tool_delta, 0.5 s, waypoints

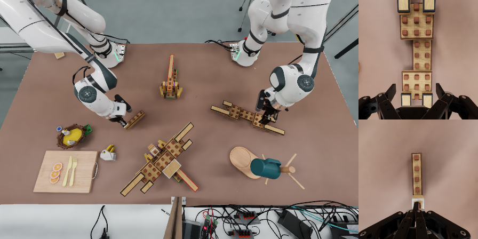R -359 845 290, 2 100 1, 73 0 -69, 1. L 493 847 327, 1 100 -1, 37 1 93, 89. Camera 939, -2 94 34, 100 2 0

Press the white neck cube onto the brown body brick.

R497502509500498501499 L500500500500500500501
